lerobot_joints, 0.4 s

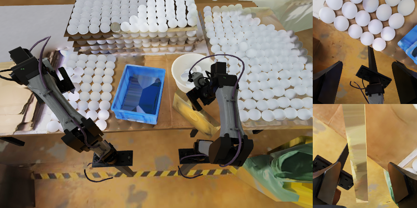R joints -7 69 71 -74 -18 -43, 220 -228 202, 33 27 -91, 62 -78 -1, 86. L joints 41 86 110 -87 5 11, 215 405 312, 40 22 -89, 49 -87 0, 87. Camera -180 11 911, 49 -2 -87, -4 -100 1
{"right_j1.pos": -7.4, "right_j2.pos": 68.8, "right_j3.pos": 70.9, "right_j4.pos": -74.0, "right_j5.pos": -18.0, "right_j6.pos": -42.8, "right_grip.pos": 99, "left_j1.pos": 40.8, "left_j2.pos": 85.7, "left_j3.pos": 109.7, "left_j4.pos": -87.5, "left_j5.pos": 5.3, "left_j6.pos": 10.5, "left_grip.pos": 100}

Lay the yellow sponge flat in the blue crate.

{"right_j1.pos": -6.9, "right_j2.pos": 64.4, "right_j3.pos": 58.8, "right_j4.pos": -66.7, "right_j5.pos": -18.6, "right_j6.pos": -44.8, "right_grip.pos": 74, "left_j1.pos": 40.8, "left_j2.pos": 85.7, "left_j3.pos": 109.7, "left_j4.pos": -87.5, "left_j5.pos": 5.3, "left_j6.pos": 10.5, "left_grip.pos": 100}
